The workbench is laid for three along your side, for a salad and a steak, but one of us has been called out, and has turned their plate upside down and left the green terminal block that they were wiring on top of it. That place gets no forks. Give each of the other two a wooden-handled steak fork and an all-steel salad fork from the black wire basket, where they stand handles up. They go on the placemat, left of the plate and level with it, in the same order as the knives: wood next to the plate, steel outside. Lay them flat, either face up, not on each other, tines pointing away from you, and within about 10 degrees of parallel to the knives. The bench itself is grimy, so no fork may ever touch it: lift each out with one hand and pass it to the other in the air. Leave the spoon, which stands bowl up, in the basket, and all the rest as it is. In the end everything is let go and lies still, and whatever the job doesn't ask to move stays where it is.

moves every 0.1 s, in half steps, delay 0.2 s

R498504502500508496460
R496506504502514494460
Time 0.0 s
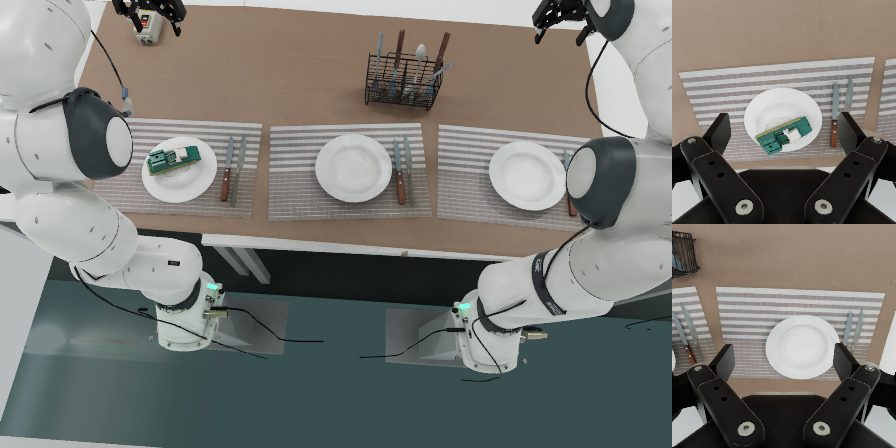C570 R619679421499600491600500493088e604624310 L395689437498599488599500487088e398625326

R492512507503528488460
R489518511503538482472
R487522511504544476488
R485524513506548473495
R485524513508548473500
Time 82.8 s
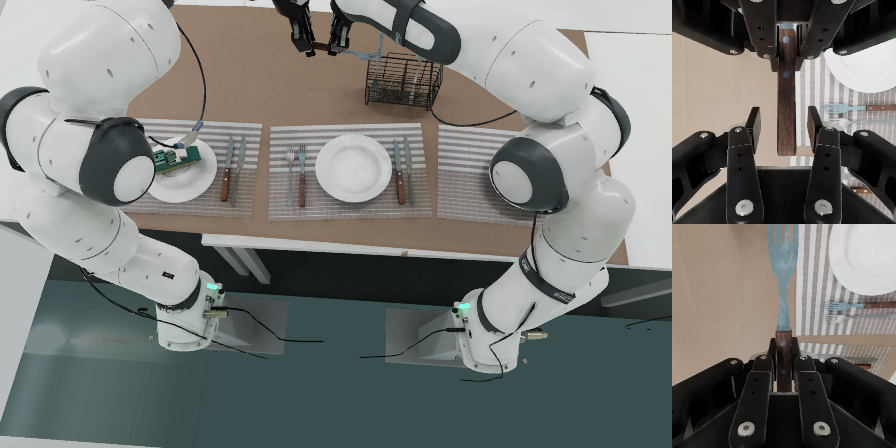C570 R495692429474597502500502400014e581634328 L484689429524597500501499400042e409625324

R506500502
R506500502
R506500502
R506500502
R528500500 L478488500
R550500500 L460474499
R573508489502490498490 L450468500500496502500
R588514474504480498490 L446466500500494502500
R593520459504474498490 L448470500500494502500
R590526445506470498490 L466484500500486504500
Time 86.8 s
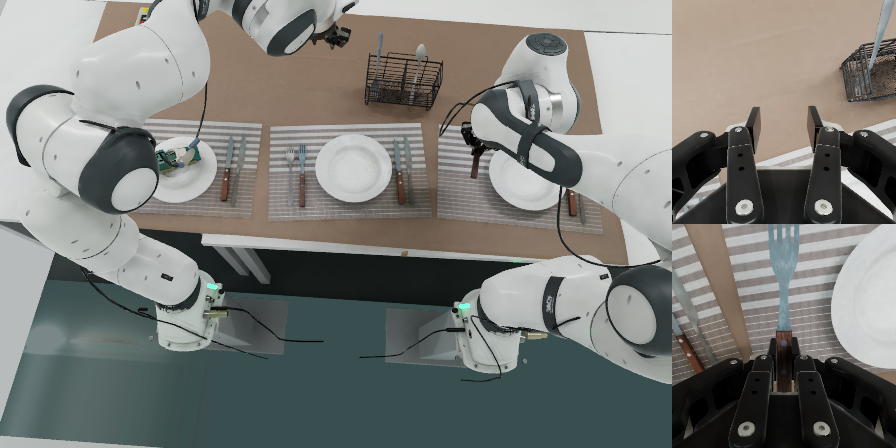C570 R588728381499600498597501477014e608623271 L492699443507590543596505473042e411625323

R522540478502482500490 L515518515506484496500
R513532485502488500490 L511516513506488496500
R507530489502492500490 L511516513504490498500
R506526494502492500490 L509516513504492498500
R506524496502492500490 L509514513504492498500
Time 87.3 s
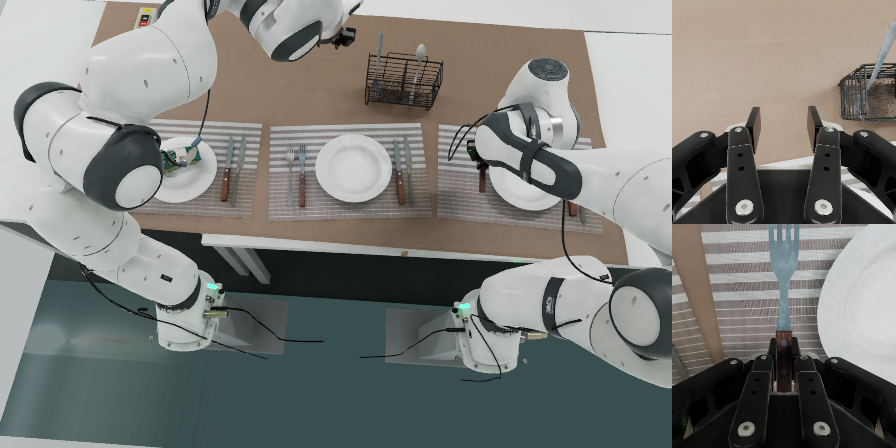C570 R593737377500600498599500487014e609624270 L494701444505588547599502486042e412626325

R508522497502494500490 L509514513504494498500
R508522497 L509514513504494500500
R506524500 L509514513
R506524500 L509512511504496500500
R506520502498494500490 L507512512
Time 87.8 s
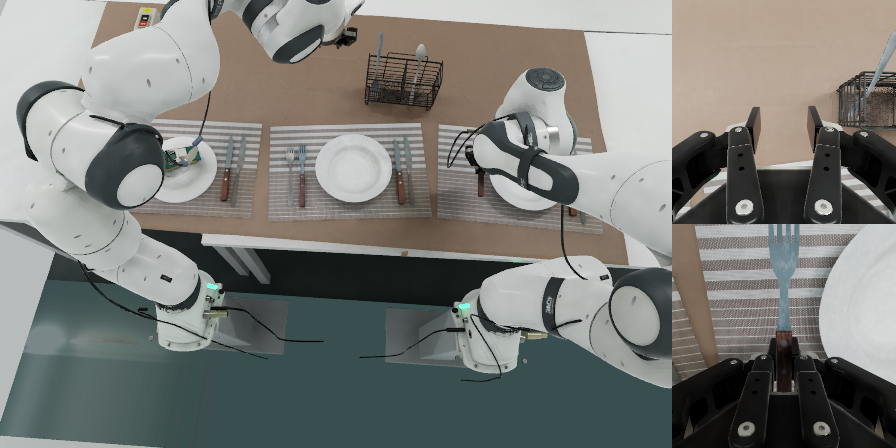C570 R593741376500600500599500488014e609624270 L494702445504587548600500491042e413626325

R506516502498494500490 L507510512
R506512504 L505510512
R504510504 L505510512
R504508504 L505510512
R504508504 L505510512
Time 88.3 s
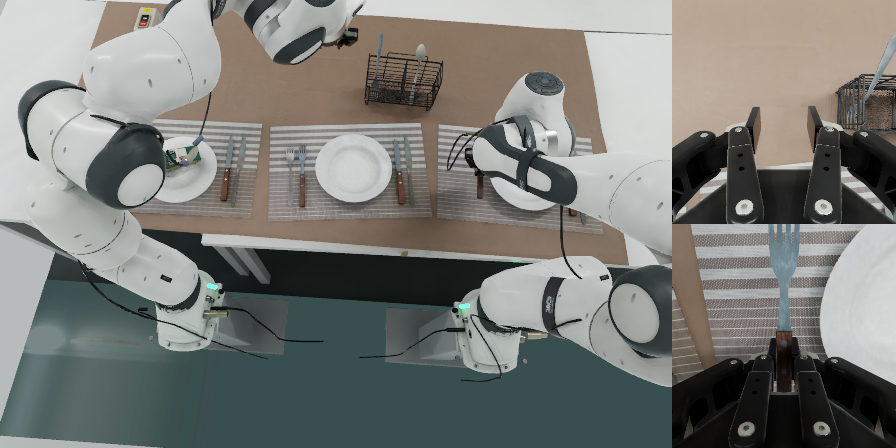C570 R593743375500600500599500488014e609624270 L495702445504587549600500492042e413626326

R504508504 L505510510
R504508504 L503506508
R504508504 L502500506
R504508504 L500496506
R504506502 L500494506
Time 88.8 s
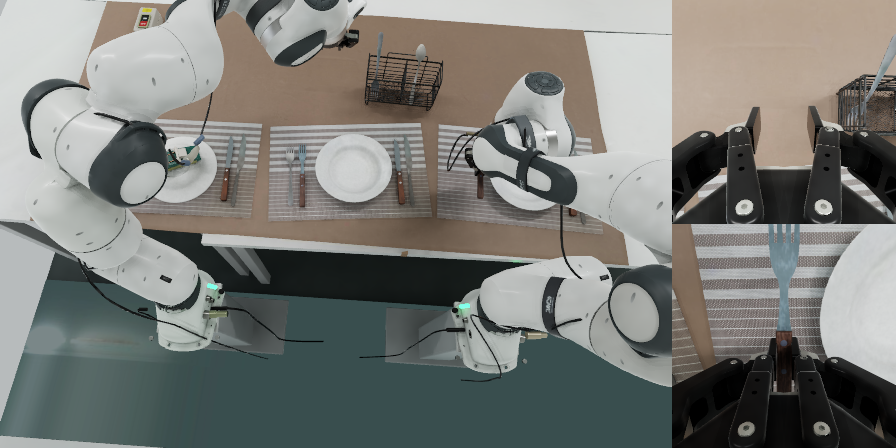C570 R594743376500600500599500489014e609624270 L495704445504587550600500492042e414627327

L500494506
L500494506
L500494504
L500496504
hold
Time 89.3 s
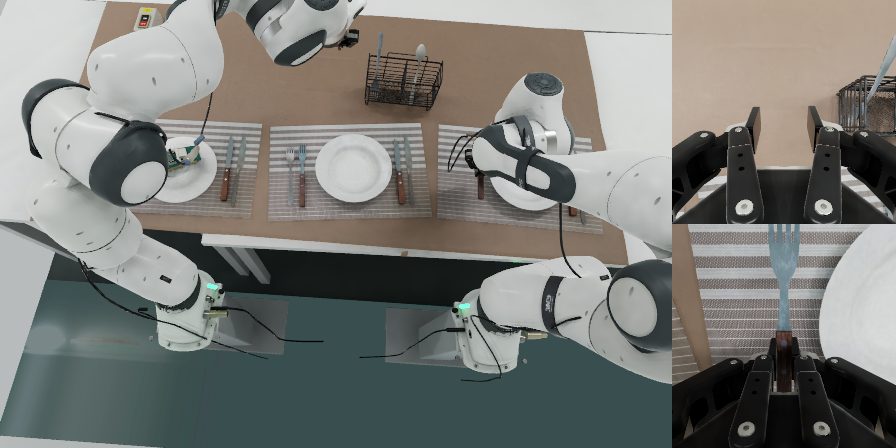C570 R594744376500600499600500490014e609623272 L495704446504587550600500492042e414627327

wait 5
R500510502 L521504507
R500524502 L541506513
R500536500 L566510523
R500548498 L582514530498496500500
R500552494 L589514534
